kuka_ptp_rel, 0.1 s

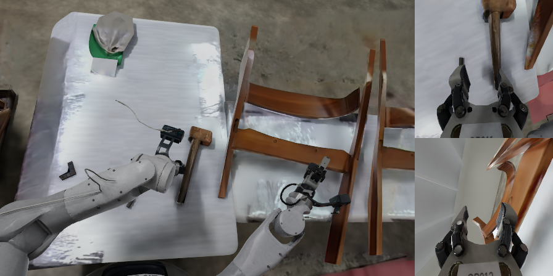R joints -82 -97 132 -109 -22 8 11, 466 -557 200, 79 -59 14, 1 -21 -98, 66. L joints 38 -81 -28 -91 40 47 -72, 471 -65 98, 44 -29 -85, -31 -94 16, 64. Camera 148 8 951, 44 -20 -88, -2 -98 21

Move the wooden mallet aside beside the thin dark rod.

R: PTP_REL {A1 1.23, A2 -0.11, A3 1.09, A4 0.43, A5 1.08, A6 0.92, A7 -0.51}
R: GRIP(64.9)
L: PTP_REL {A1 -0.10, A2 -2.81, A3 -0.71, A4 3.75, A5 -0.34, A6 -0.24, A7 1.49}
L: GRIP(64.6)
